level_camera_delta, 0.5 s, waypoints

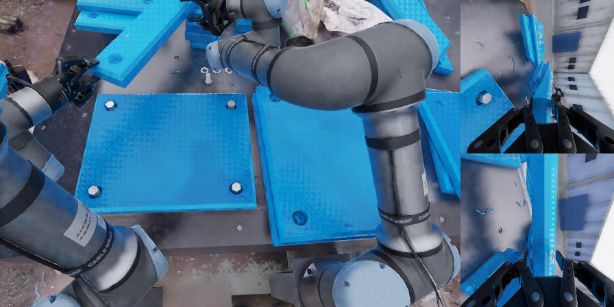R -106 583 774, -83 41 38, -34 -91 23, 62. L -333 570 504, 47 28 84, 12 -96 25, 42. Camera 753, 5 91 42, 100 -5 0

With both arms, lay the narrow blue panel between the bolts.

R482509509500500500459 L500501500500500500462
